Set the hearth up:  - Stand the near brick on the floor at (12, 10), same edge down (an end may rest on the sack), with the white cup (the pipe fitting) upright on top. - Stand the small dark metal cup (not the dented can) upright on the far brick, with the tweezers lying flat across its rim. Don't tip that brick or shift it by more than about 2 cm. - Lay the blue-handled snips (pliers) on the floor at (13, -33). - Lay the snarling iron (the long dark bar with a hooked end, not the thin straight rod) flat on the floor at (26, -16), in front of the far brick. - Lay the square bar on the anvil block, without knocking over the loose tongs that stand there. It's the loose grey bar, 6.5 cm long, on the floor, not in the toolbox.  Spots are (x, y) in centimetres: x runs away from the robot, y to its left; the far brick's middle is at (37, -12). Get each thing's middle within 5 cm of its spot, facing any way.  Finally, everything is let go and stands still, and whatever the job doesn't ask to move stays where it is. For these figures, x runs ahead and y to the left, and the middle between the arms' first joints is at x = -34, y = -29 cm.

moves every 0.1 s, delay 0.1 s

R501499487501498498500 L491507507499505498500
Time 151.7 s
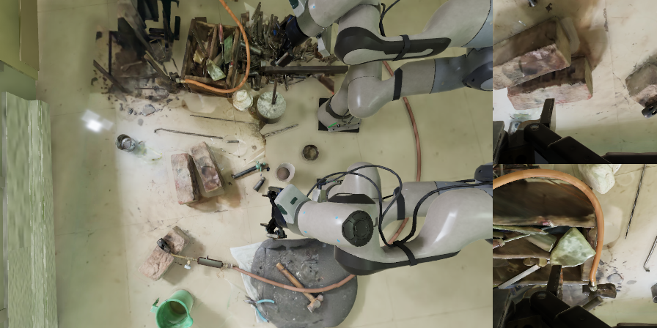C584 R527690363453588504489499401088e674648336 L515693229453588504492501400088e665647232

R502498475501497496500 L483514513497509497500
R503497451502493491500 L466527526495518493500
R504494432502492488500 L452536536493525491500
R506493416502490485500 L438545544492531488500
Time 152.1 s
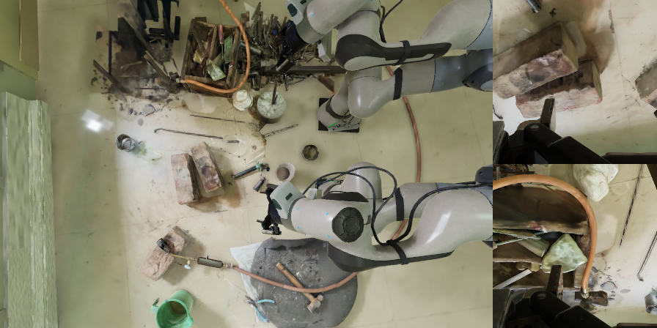C584 R528691356457590505493502400088e674647336 L512697233456590506483498401088e659643230

R506494408502488483500 L429549548491534486500
R514509410502487481500 L423552549490535485500
R521523415503486479500 L420553549490536485500
R532542431503487478500 L419553548490536485500
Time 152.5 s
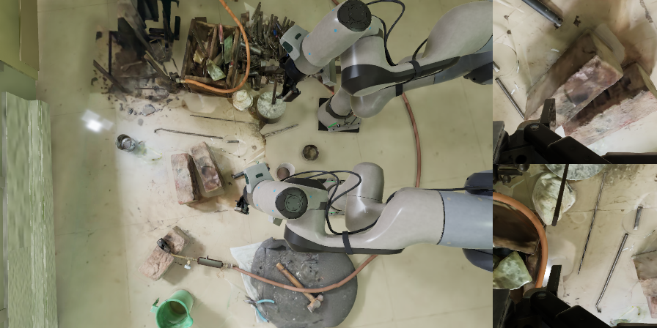C584 R532692330471595504507507400088e670644340 L497712247470595509451493413088e633627226

R540555443503487479500 L419552548490536486500
R545563453502488480500 L420552548490536486500
R549569459502489481500 L423552548490536486500
R553572461503489482500 L433552542491533486500
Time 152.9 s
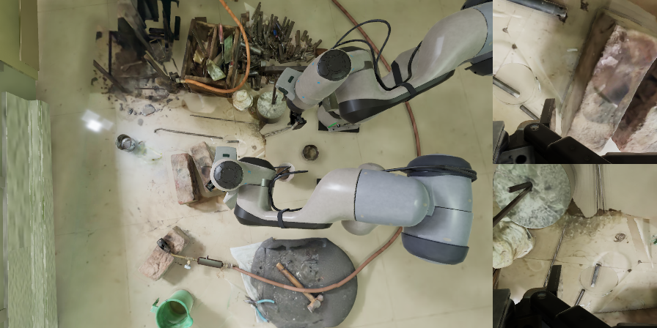C584 R542708313490599506523508403088e664638343 L477728262487599507422494438088e596622235

R554572462503489482500 L442552536492530488500
R553572461503488483500 L457552526495520492500
R551572460503489483500 L469552519498512495500
R549573461503489482500 L482541511500505497500
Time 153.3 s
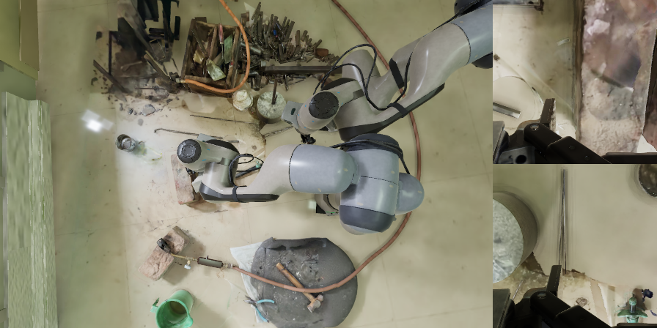C584 R558729302507599510537507407088e658635345 L462746272498600499408498461088e570630248

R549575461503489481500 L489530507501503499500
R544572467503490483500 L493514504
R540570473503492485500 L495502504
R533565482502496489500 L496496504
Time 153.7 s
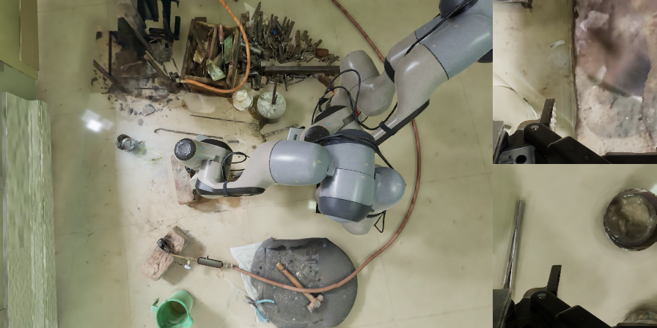C584 R571747293519597515548504413088e646628343 L459756274501600498407500464088e562635251

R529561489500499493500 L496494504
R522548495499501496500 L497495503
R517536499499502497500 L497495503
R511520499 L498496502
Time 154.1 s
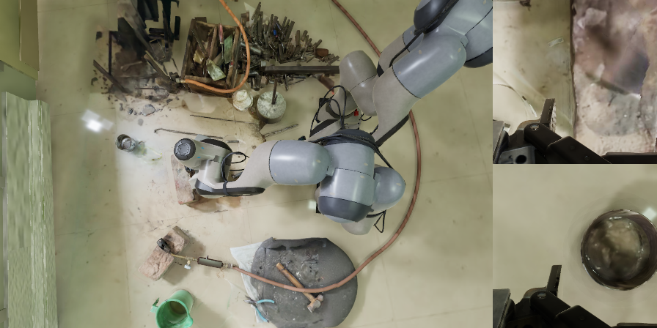C584 R579767290527595518554501416088e628622335 L459756274501600498407500464088e562635252

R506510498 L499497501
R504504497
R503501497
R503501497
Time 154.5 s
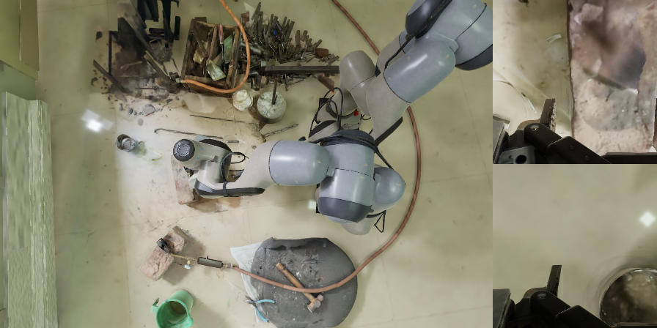C584 R581770290528594518554500416088e623622333 L458756274500600500406500465088e562636251

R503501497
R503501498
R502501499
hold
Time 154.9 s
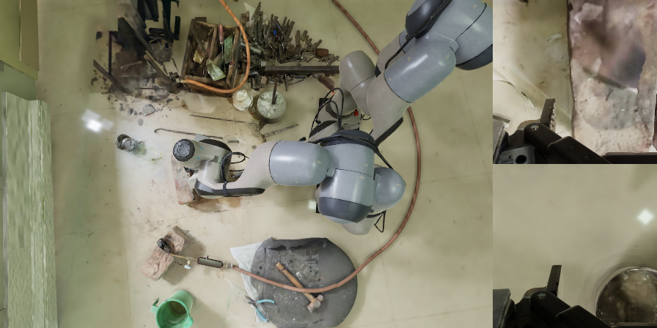C584 R581771289528594517552500415088e623622333 L458755274500600500406500465088e562635251

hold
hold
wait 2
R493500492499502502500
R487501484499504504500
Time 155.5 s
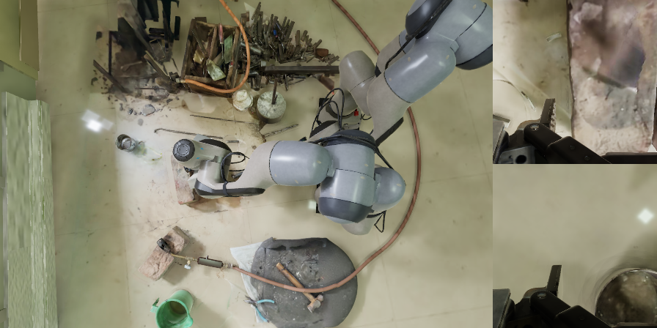C584 R581771289528595517552500414088e623622333 L458755274500600500406500465088e562635251

R481502475498507505500
R477504467497508505500
R479504469498506503500
R482505473499505501500
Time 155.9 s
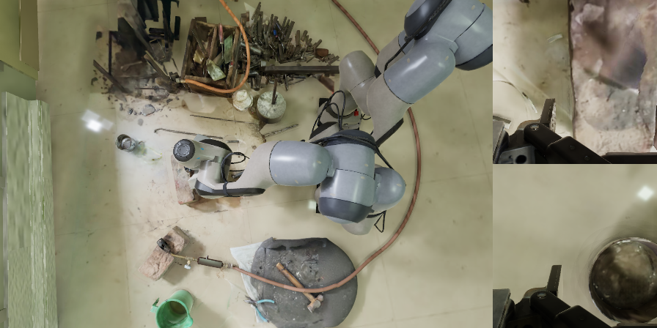C584 R576771284522597512545500411088e622622332 L458755274500600500406500465088e562635251

R487505483
R489504491
R491504496
R492503498
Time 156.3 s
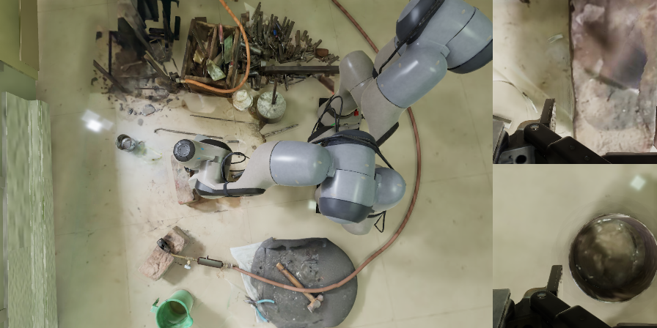C584 R575771279522597509541499409088e618622330 L458755274500600500406500465088e562635251

R492502499
R492501499
R494501498
R497501498
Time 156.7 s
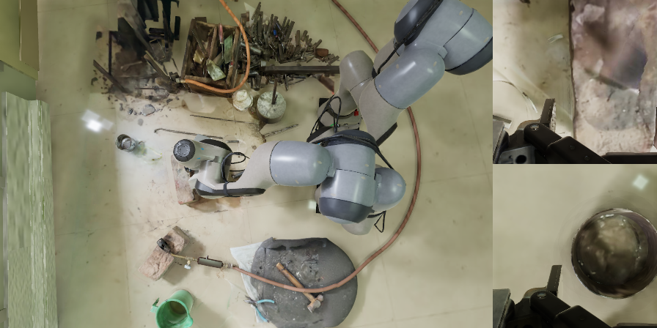C584 R573772279521597510542500409088e617622330 L458755274500600500406500465088e562635251

hold
hold
R501500501
R501499502
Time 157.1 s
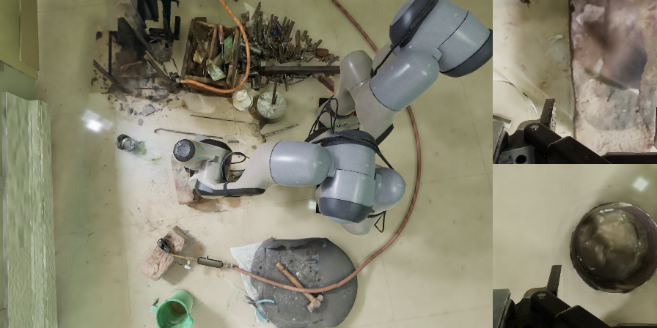C584 R572772278522597510542500409088e614622328 L458755274500600500406500465088e562635251

R501498502
R501498502
R500498502
R500498501
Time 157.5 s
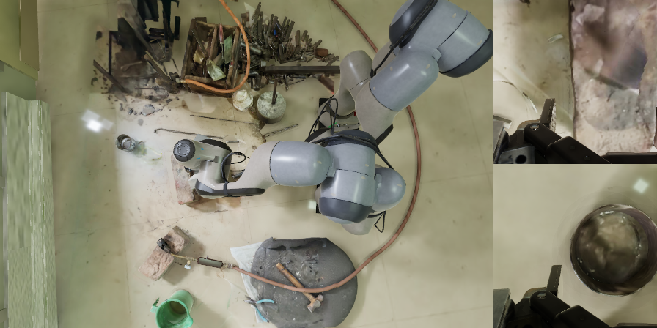C584 R573773278523597511542500409088e614622328 L458755274500600500406500465088e562635251

R500498501
R500498501
R502508502 L496509501500498500500
R504518503 L492518501500496500500
R506528504 L491526501500496500500
R508535505 L491531501500496500500
R508534504 L492529501500497500500
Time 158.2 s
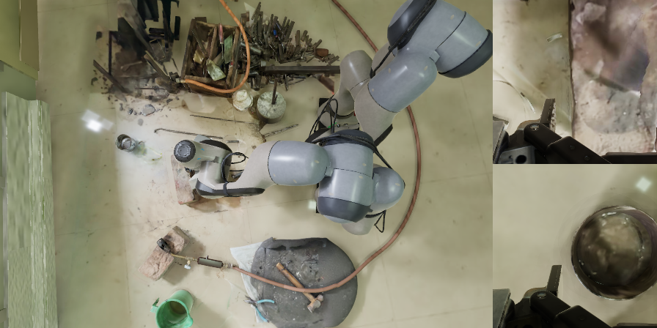C584 R573774278522597511542501409088e613622328 L458757274500600500407500464088e561636251

R507530502 L493526501
R505525501 L493522502
R504521501 L494519502
R504518501 L494517502
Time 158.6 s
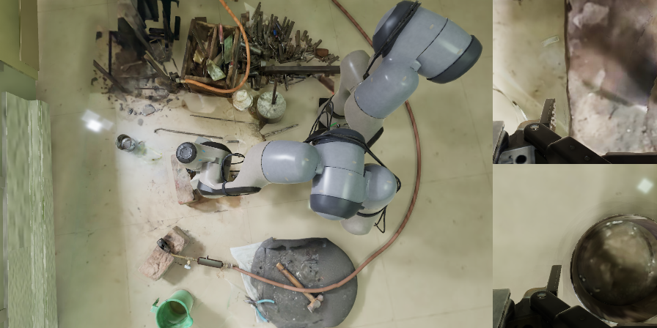C584 R575782279522597512543501410088e604623324 L457765274500600500407500463088e558639253

R503514501 L495514502
R502511501 L495514502
R501509501 L495514502
R501508501 L495515502
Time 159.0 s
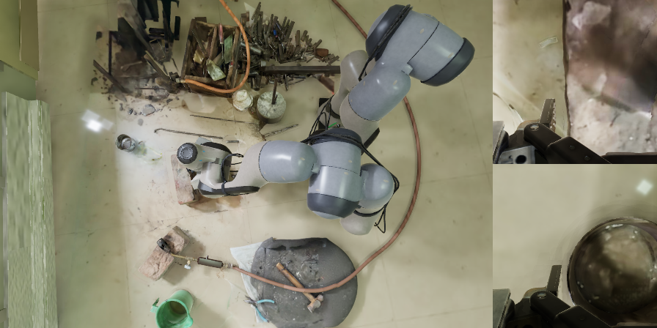C584 R576784279523597512543501410088e601624323 L457767274500600500407500463088e556640253

R501507501 L496516502
R501507501 L497514502
R501507502 L497512502
R501506502 L497509502
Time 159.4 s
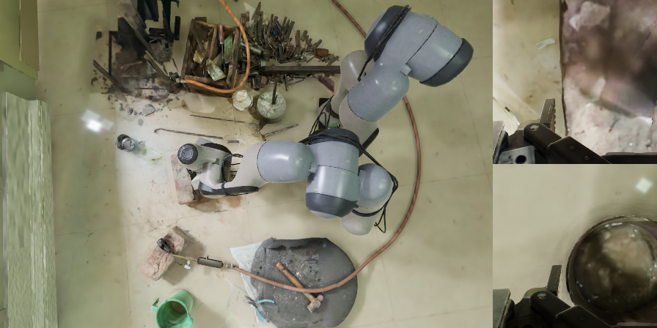C584 R575785279522597511543501409088e600624323 L457769274499600500407500462088e556641254

R501503502 L497507502
L497507503
L497507502
L497506502
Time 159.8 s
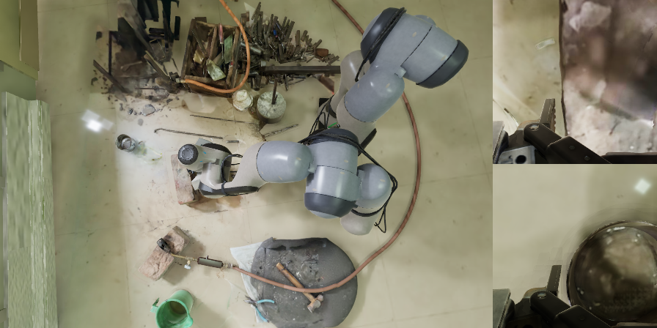C584 R576786280523597511542500409088e598625322 L457770274500600500407500462088e555641254

L497504502
L498501502
L498499501
L499497500
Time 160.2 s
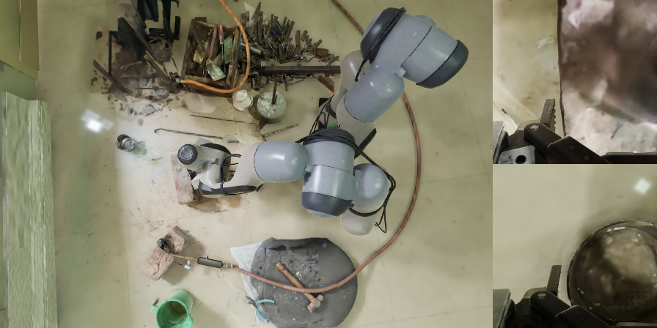C584 R576786280523597511542500409088e598625322 L456772275500600500408500462088e554642254

L499496499
L500497498
L501497498
L502498498
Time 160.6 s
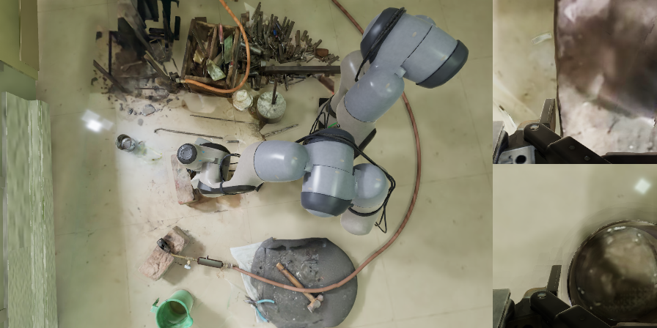C584 R576786280523597511542500409088e598625322 L456772275500600501408500462088e553642254

L502498498
L502498498
L502498499
L502498499
L502498499
L501498499
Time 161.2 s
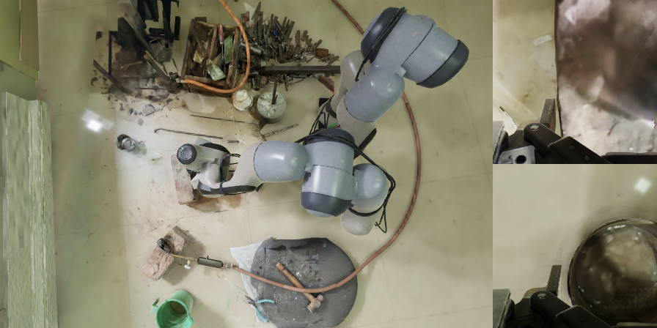C584 R576786280522597511542500409088e599625322 L456772275500600500408500462088e553642254

L501498499
L501499499
R502500501
R502501501
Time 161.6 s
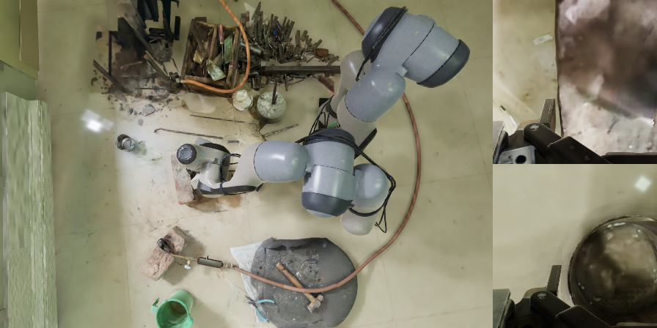C584 R575786279522597510542500409088e599624323 L456771275500600501408500462088e554642254

R502501501
hold
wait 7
R500500500500500500460 L500499500499500500460
R500499500500500500460 L500499500499500500460
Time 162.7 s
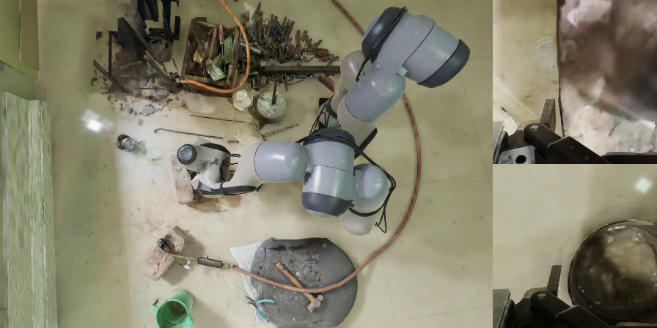C584 R576786280522597511542500409087e599624323 L456772275500600500408501461087e554642254

R500499500500500500460 L500499500499500500460
R500500500500500500460 L500500500500500500460
R500500500500500500460 L500500500500500500460
R500500500500500500460 L500500500500500500460
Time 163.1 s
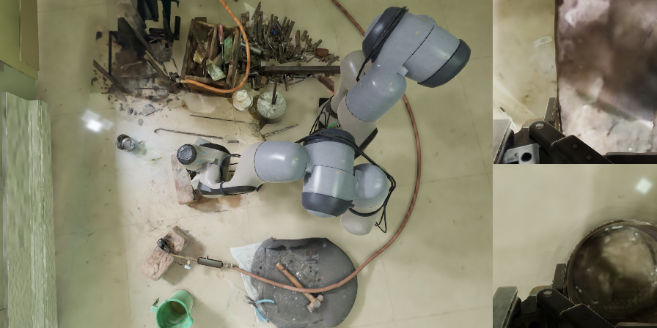C584 R576786280522597511543501410082e599624323 L456772275500600500408500461083e554642254

hold
R497491501 L495492501501500502490
R495482502 L489485503501500503490
R491470503 L484475504502500505490
R487461503 L480465505502500507490
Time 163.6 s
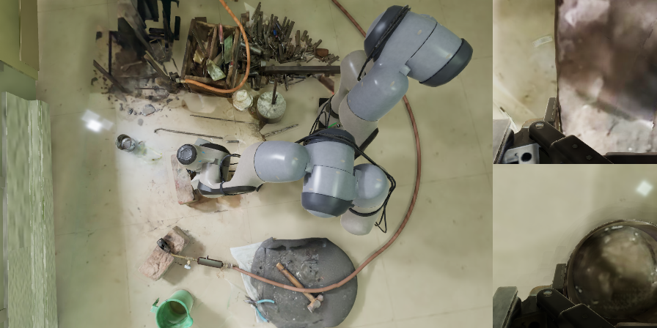C584 R576784281523597512543501409082e602624324 L456772275500600500408500461083e554642254

R487465501 L480458505502500507490
R490472499 L481453505502500507490
R494482498 L481449505502500507490
R498490497 L482446505502500507490
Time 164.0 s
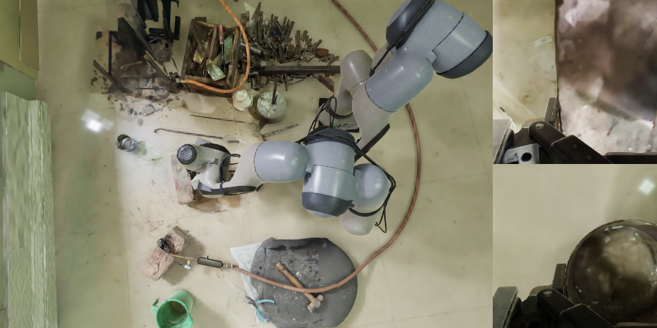C584 R573775282522597512543502410082e612622328 L456772275500600500408500461083e554642254

R499494497 L482443505502500507490
R500496497 L482443505502500506490
R500497497 L482441504502500506490
R500497497 L483440503502500506490
